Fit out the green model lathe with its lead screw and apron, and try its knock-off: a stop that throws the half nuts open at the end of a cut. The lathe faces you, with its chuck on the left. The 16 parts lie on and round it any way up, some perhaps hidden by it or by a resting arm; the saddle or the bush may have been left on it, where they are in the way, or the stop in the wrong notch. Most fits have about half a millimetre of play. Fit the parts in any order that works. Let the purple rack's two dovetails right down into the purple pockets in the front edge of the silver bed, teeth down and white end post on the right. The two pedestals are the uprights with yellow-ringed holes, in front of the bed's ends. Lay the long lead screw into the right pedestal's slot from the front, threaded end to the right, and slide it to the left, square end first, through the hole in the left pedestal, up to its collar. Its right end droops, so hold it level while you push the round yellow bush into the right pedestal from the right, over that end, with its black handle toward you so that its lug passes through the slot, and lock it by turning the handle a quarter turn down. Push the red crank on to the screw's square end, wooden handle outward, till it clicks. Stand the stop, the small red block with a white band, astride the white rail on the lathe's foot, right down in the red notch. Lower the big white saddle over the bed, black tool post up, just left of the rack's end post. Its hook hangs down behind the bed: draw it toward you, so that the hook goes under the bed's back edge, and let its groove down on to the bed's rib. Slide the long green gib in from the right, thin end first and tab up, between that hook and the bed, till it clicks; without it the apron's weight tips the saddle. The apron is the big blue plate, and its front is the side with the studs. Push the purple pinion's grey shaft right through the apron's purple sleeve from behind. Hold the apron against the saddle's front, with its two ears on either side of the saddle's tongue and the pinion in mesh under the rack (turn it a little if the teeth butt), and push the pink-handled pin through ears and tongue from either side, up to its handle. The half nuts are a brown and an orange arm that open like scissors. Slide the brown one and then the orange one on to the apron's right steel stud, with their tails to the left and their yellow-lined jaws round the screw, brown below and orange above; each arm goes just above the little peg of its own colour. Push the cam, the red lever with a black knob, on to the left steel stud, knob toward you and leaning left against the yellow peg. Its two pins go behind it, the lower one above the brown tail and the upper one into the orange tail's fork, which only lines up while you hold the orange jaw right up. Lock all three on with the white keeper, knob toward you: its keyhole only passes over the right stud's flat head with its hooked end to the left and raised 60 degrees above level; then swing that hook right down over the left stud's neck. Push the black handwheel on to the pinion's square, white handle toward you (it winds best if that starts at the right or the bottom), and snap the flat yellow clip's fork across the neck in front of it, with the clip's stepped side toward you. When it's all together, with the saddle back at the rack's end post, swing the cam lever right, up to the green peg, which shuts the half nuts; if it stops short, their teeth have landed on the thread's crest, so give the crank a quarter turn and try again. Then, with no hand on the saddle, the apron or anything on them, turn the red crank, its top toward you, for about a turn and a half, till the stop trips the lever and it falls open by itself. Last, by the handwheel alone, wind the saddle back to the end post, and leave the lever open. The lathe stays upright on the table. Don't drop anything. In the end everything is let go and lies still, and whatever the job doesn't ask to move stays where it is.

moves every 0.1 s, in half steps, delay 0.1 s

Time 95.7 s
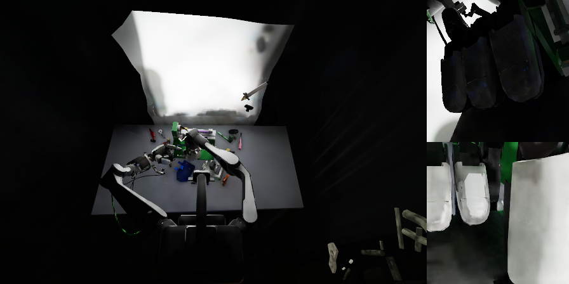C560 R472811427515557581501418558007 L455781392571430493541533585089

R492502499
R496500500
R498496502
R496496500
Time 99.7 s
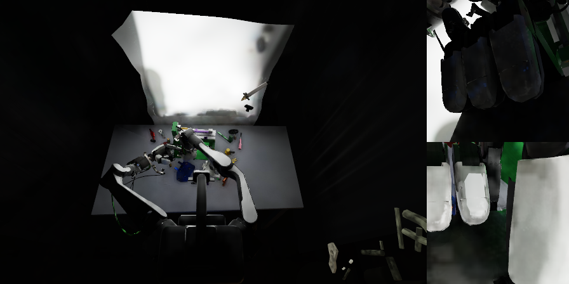C560 R466810426516557581501418558015 L455781392571430493541533585089

R511474459500496500509
R517470459504490504507
R523472466505486508505
R519488483509478513505
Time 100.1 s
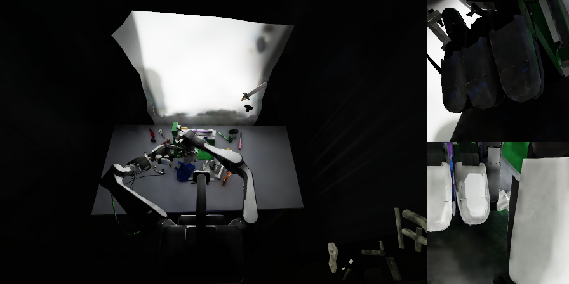C560 R469803419511556582502417556019 L455781392571430493541533585089

R512498501513470515505
R504500504513468519505
R502502500511470519505
R500500498511470519506
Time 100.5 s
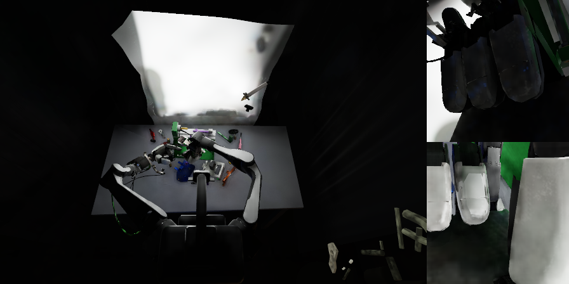C560 R469801420485547587501412548019 L455781392571430493541533585089

R498498494511470519506
R501496492511472519506
R503492490513472517506
R507490489515472517506
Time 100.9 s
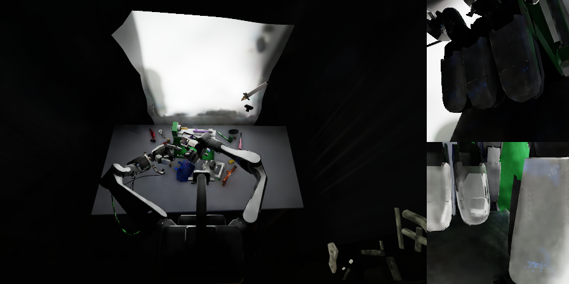C560 R467799419460536584503408540021 L455781392571430493541533585089

R509488487515472517506
R515488485517472515507
R517486485519474516506
R519484483521474516507
